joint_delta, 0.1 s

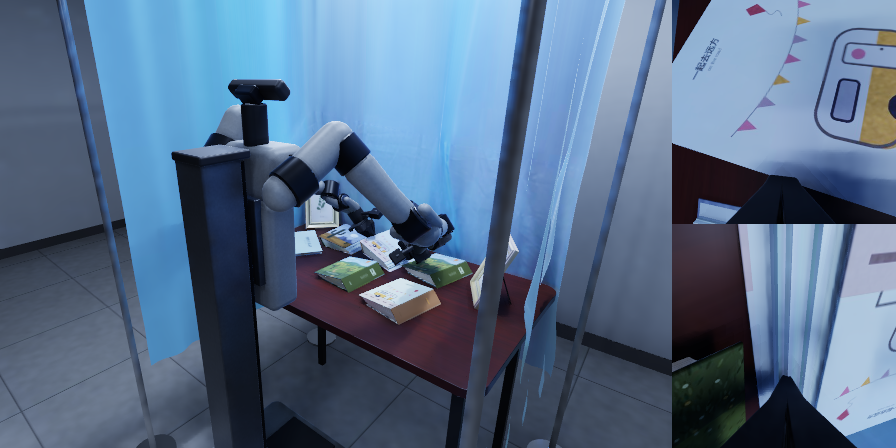R joints -30 31 -32 -72 -84 -53 -11, 519 -117 21, 28 58 -77, 10 78 62, 0. L joints -45 31 -60 -82 5 18 -35, 535 30 53, 29 -50 -82, -95 -7 -30, 0. Camera -636 -760 626, 72 60 -34, 64 -77 0

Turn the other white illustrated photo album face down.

R500507498492509500492500 L466486494482520545454500
